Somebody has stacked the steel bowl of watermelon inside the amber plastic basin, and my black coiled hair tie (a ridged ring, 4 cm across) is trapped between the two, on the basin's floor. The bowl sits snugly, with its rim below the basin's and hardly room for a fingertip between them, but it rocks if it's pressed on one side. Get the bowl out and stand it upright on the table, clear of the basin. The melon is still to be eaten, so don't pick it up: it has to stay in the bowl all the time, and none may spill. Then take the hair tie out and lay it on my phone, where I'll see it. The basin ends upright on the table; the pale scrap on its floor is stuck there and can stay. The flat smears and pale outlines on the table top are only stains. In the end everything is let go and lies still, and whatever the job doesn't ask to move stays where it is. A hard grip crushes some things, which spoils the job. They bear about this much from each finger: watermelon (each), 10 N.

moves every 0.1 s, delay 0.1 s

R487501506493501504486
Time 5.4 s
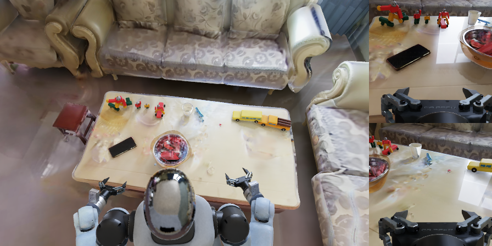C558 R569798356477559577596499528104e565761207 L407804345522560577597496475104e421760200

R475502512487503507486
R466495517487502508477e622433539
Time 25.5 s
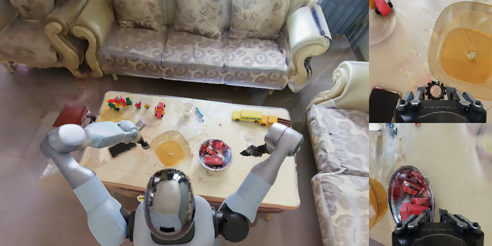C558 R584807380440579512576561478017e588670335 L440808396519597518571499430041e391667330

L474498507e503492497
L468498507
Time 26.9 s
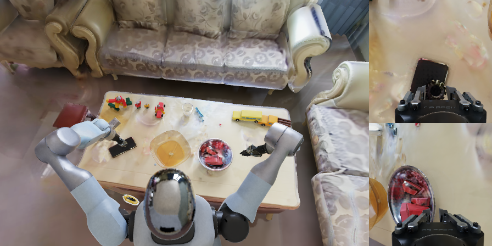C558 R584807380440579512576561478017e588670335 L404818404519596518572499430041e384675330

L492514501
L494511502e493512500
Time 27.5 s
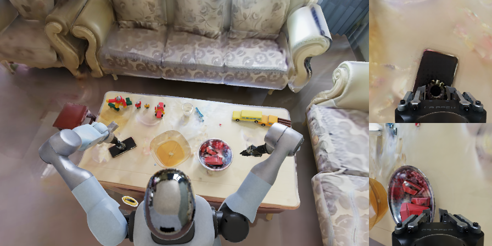C558 R584807380440579512576561478017e588670335 L399827405519597518572499431041e382682332

L498506501
L498506501
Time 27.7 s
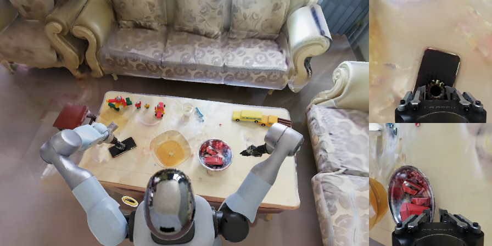C558 R584807380440579512576561478017e588670335 L398828405519597518572499431041e382683333

L498506501
L498505502
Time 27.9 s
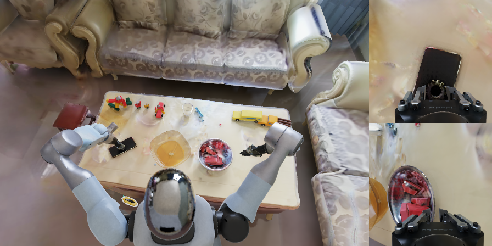C558 R584807380440579512576561478017e588670335 L398830405519597518572499431041e382684333

L499504502
L500502501
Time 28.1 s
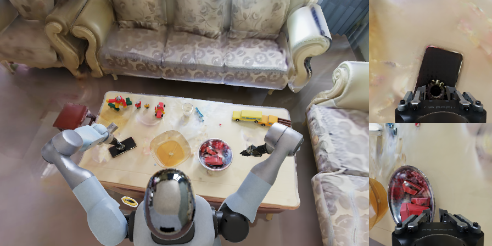C558 R584807380440579512576561478017e588670335 L397831405519597518572499431041e382685333

hold
hold
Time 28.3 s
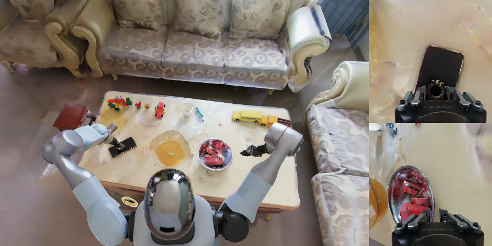C558 R584807380440579512576561478017e588670335 L397831405519597518572499431041e382685333

hold
L501499501500500500519
L500499501500500500519
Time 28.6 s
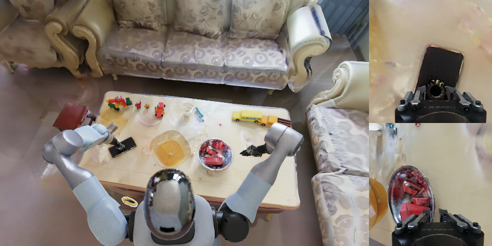C558 R584807380440579512576561478017e588670335 L397831405519596518572499431042e382685333

L500500500500500500515
hold
